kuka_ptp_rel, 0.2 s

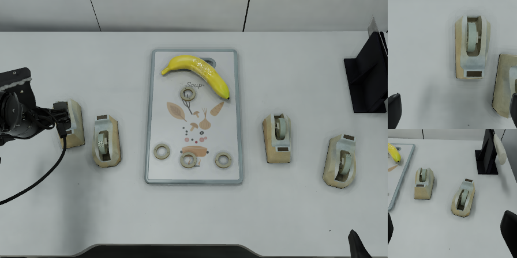R joints 1 -1 -29 2 64 -4, 102 -297 256, 87 5 -48, 6 -100 2, 99. L joints 1 87 -57 5 47 -18, 330 322 151, 30 8 -95, 27 -96 1, 99. Camera 5 1 875, 41 1 -91, 1 -100 0

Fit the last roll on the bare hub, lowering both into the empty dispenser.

R: GRIP(99.8)
L: PTP_REL {A1 0.38, A2 -17.78, A3 10.85, A4 1.47, A5 -0.81, A6 -0.28}
L: GRIP(99.8)
